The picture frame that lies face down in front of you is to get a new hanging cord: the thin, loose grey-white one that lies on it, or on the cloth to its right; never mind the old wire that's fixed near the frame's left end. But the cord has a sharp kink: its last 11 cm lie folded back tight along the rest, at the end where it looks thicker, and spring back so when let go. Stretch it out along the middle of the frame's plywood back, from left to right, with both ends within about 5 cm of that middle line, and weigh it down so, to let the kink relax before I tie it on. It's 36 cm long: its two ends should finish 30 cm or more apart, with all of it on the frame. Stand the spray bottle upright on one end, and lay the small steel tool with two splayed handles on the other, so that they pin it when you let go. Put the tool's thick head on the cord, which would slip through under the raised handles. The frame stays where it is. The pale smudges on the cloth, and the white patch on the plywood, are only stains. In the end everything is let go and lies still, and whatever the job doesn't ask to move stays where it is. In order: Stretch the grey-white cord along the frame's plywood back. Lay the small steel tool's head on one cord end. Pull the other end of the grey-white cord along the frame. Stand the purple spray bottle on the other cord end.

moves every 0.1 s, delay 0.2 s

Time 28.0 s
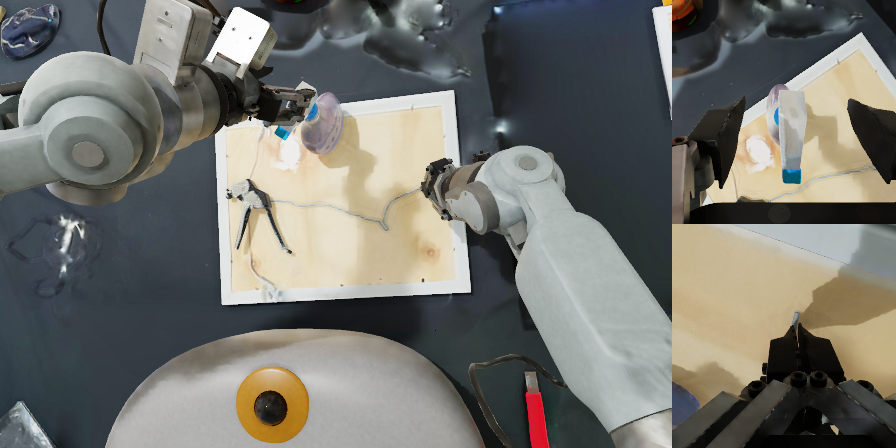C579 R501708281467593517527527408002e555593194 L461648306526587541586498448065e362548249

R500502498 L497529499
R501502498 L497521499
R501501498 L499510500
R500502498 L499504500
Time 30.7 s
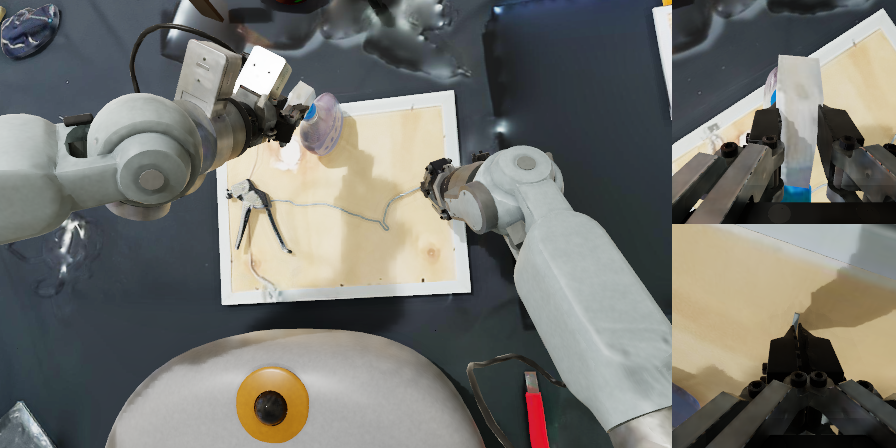C579 R500708281467593517527527408002e554593195 L460661304525588540586499449018e366553249

R500504497 L532479466500491499490
R500504497 L545491451500489499490
R499504497 L549498446499488499490
R499504497 L545501450499489499490e542538494
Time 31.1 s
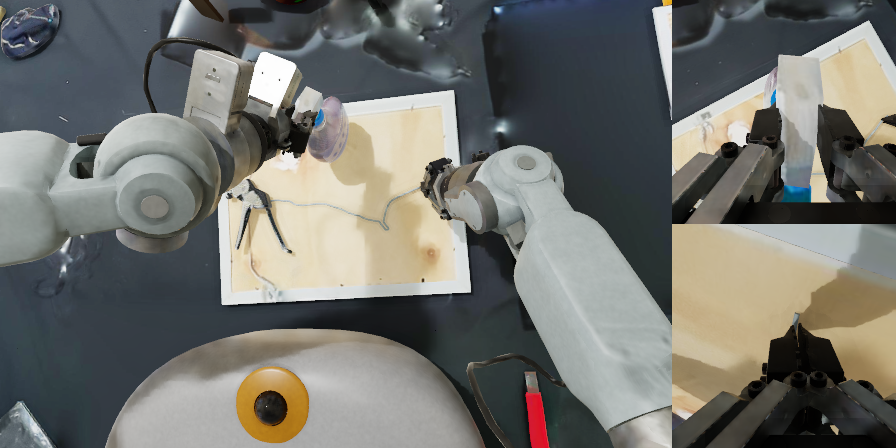C579 R500708281467593517527527408002e554593195 L469652294519588544592500461018e372557249

R500504497 L540501456500491499490e541536491
R500504497 L533505467500493499490
R500504497 L529508475499495499490
R500504497 L519511488500497500490
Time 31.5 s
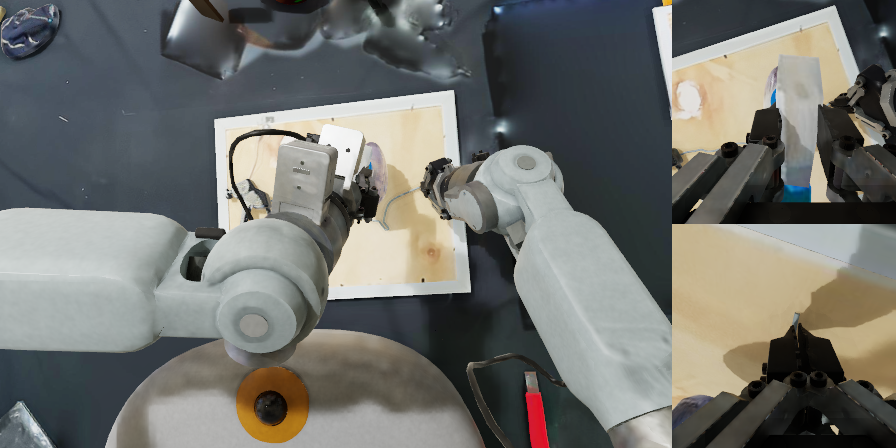C579 R500708281467593517527527408002e554593195 L484653278514588546596499473018e386568248

R500504497 L514513494
R500504497 L507513497
R500504497 L504511498
R500504497 L502510499
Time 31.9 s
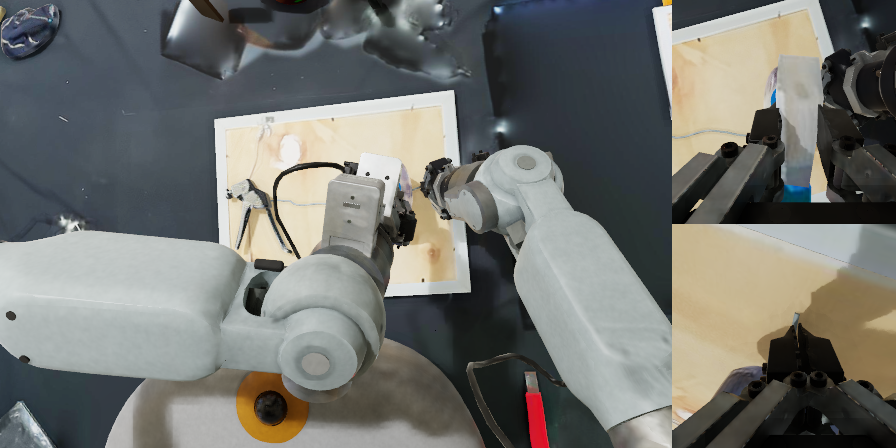C579 R500708281467593517527527408002e554593195 L492658273512588546597499477018e395573246

R500504497 L502509499
R500504497 L501506498
R500503496 L501504498
R500503496 L501503497
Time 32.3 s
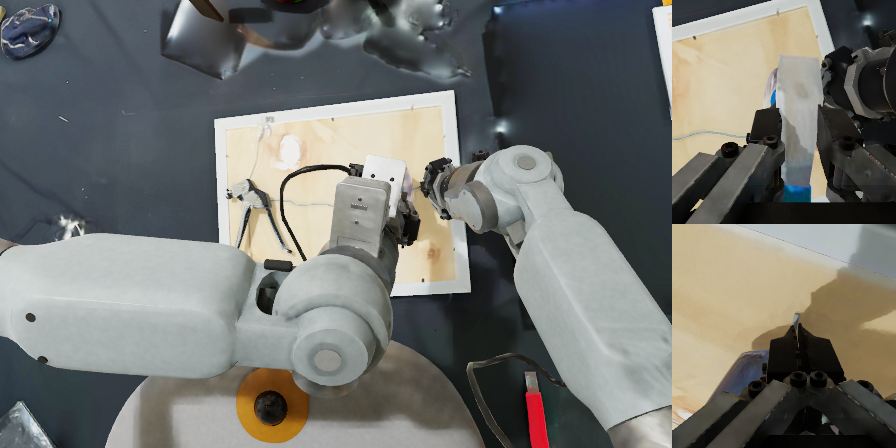C579 R500708281467593517527527408002e554593195 L492660273512588546597499477018e396574246

R500504497 L501503497
R500504497 L501503497
R500504497 L501503497
R500503497 L501502497
R500503497 L501501497
R500504497 L501501498
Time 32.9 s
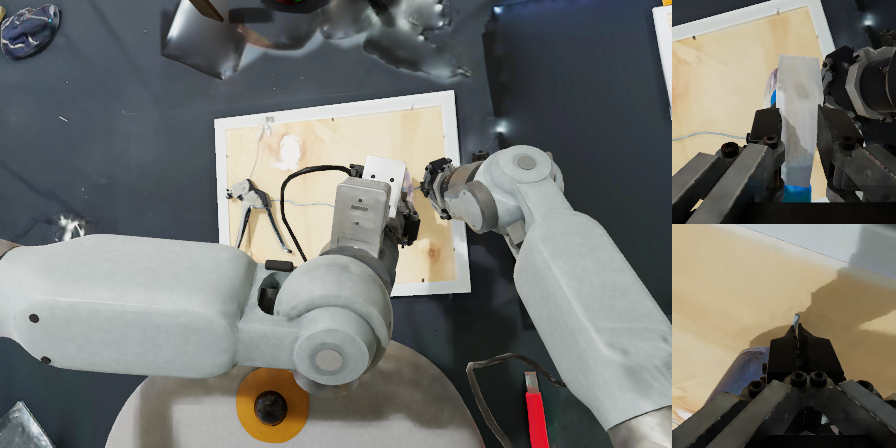C579 R500708281467593517527527408002e554593195 L492660273512588547597499477018e396574245

R500504497 L501501498
R500503497
R500503497
R500504497
R500504497 L500500499500500500538
R500503497 L500500499500500500538
R500503497 L499501500500500501533
R500504497 L498500502500500501514
R500501497499500499514 L498487503
R500497497499500499513 L497474503
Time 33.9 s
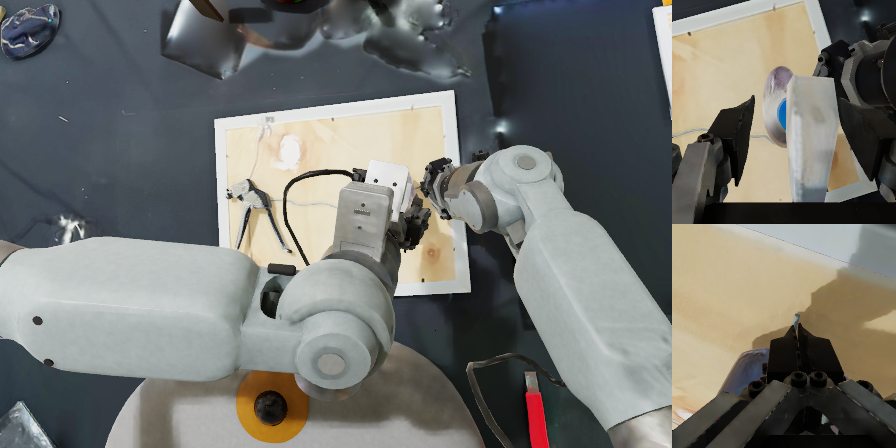C579 R500708281467593517527527408002e555593195 L493661272513588546597498476054e396574245

R507488494499500500511 L495456505
R515481491500499500505 L491446506
R527466495 L473457520
R530455496 L457474530
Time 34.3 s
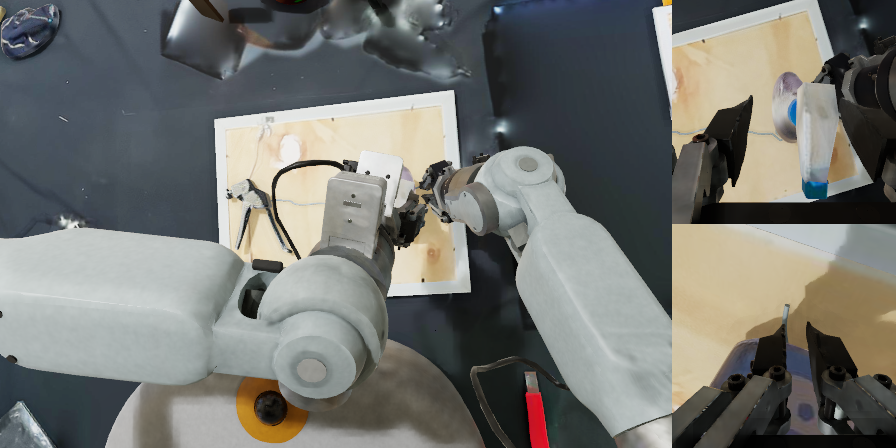C579 R502706279467593516527526407014e557591193 L490650273511588546597499477055e393570248

R529455497 L444487536
R525460497e520485482 L449488535
R516471497e510492484 L456490530
R511479499 L462492526
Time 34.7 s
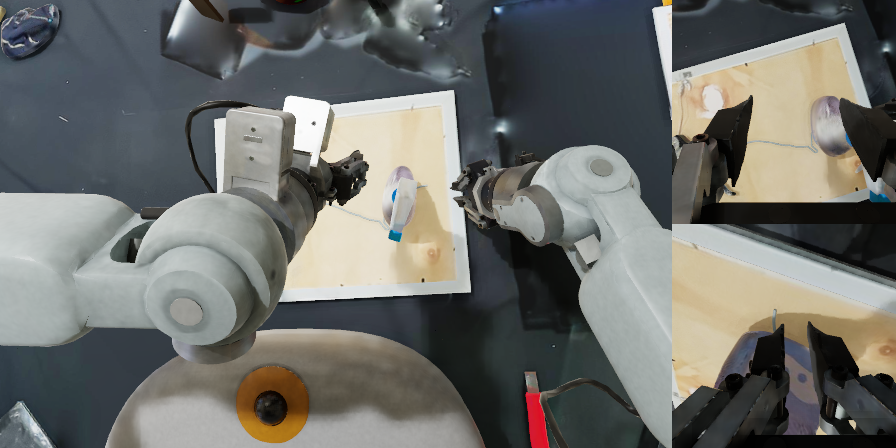C579 R514691276467593516528526407014e568584187 L473640285512588546597499476055e377562249

R505488500 L475494517
R502494501 L481495513e485485499
R499497501 L493497506e494489502
R499498501e497504498 L496498504
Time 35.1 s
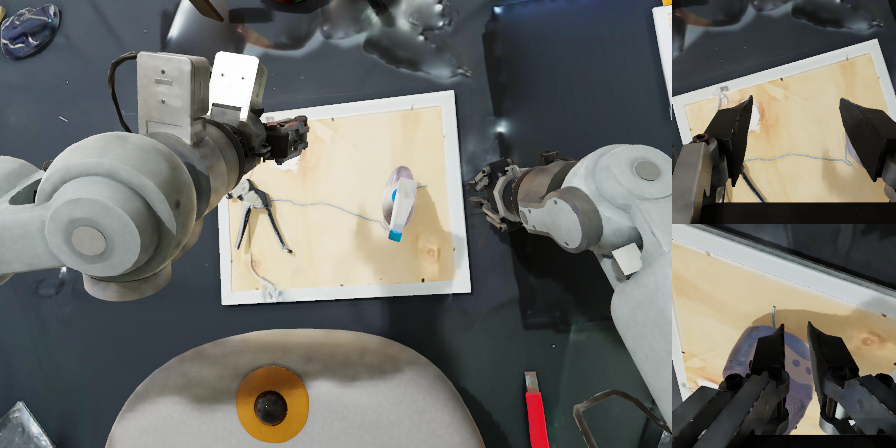C579 R518685275467593517528526408014e571581183 L460638294512588546597499476055e364556247

R499497501e497504498
R498498501
hold
hold
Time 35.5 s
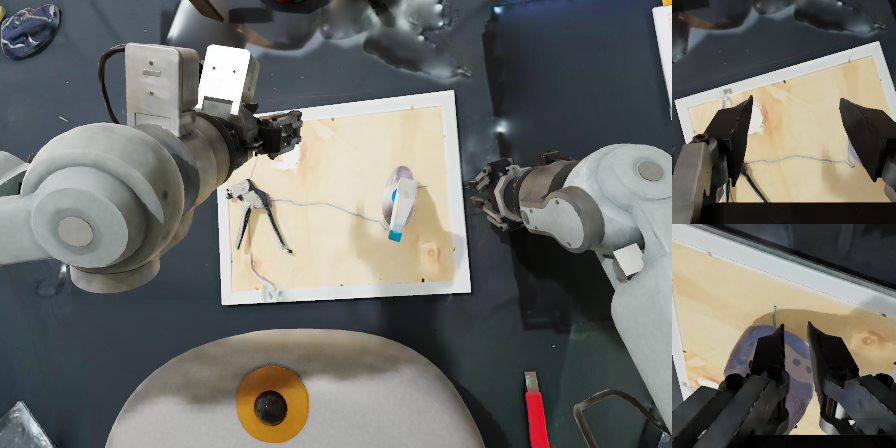C579 R518684275467593517528527408014e570582182 L459637295512588546597499476055e363553247

hold
hold
hold
hold
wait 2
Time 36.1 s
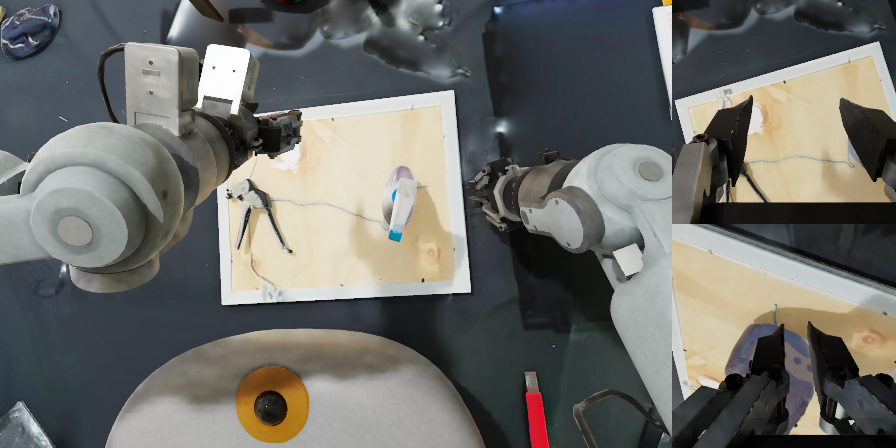C579 R518684275467593517528527408014e570582182 L459637295512588546597499476055e363553247

hold
hold
hold
hold
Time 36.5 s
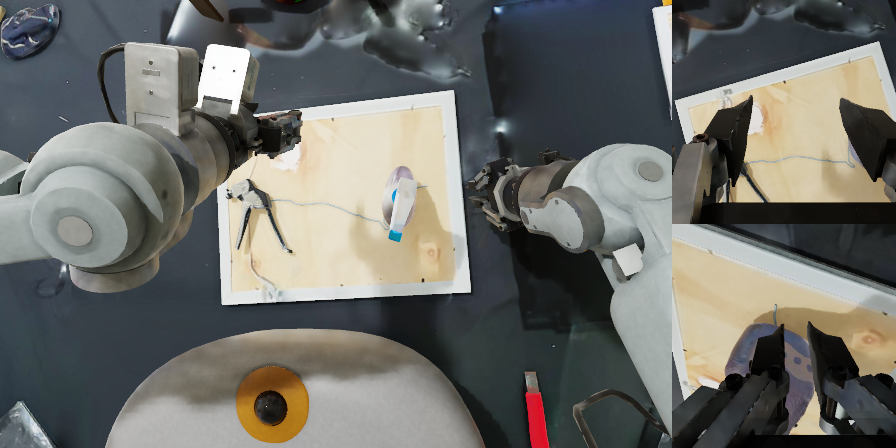C579 R518684275467593517528527408014e570582182 L459637295512588546597499476055e363553247

hold
hold
hold
hold
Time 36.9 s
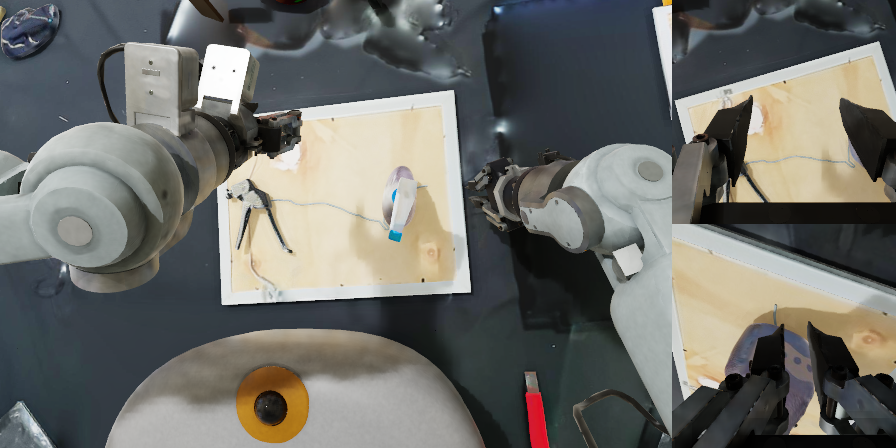C579 R518684275467593517528527408014e570582182 L459637295512588546597499476055e363553247

done
